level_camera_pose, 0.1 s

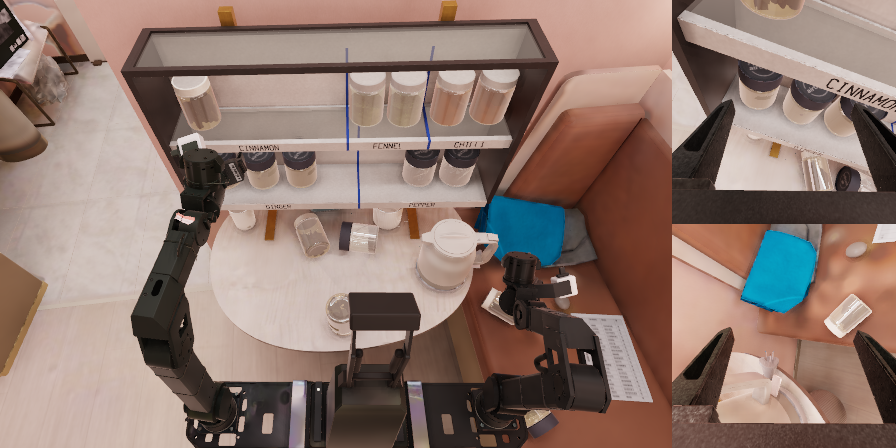R 454 892 444, 56 58 59, 19 60 -77, 99. L -272 633 597, -13 37 92, 95 -21 22, 98. Camera 1320, -2 82 57, 100 3 0
R614723361556558559519560423099 L432658399487537592595479522098

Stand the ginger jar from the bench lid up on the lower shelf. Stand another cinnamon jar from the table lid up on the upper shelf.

R617729358556563554510559420099 L435663396491547588593473524100
